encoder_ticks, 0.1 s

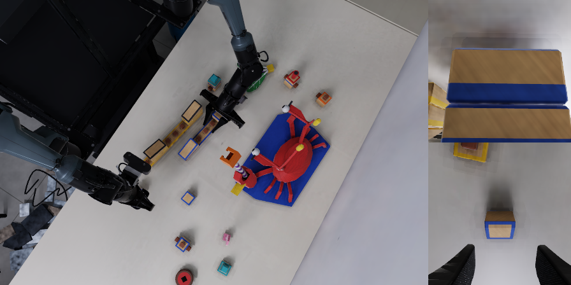R joints 8 89 -42 1 46 -87, 239 -283 78, 3 0 -100, 100 3 3, 50. L joints -22 121 -63 -72 51 -45, 304 17 25, -11 -72 -68, 99 -15 0, 31. Camera 453 -195 964, -12 18 -98, 84 55 0
2136,3066,1574,2057,2576,1059,50,1794,3420,1328,1225,2627,1536,31

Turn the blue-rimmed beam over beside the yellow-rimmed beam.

2136,3066,1574,2057,2576,1059,51,1785,3439,1328,1224,2606,1548,0
